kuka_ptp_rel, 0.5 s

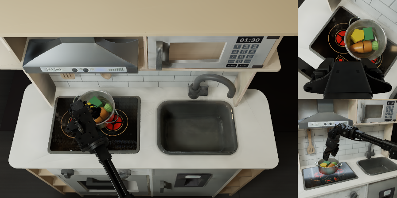R joints 27 4 -12 0 75 -6, 330 171 130, 32 19 -93, 54 -84 2, 49. Camera 0 2 869, 46 -1 -89, -6 -100 -2

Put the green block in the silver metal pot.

PTP_REL {A1 5.11, A2 -5.72, A3 2.88, A4 -1.92, A5 3.01, A6 5.03}
GRIP(49.9)
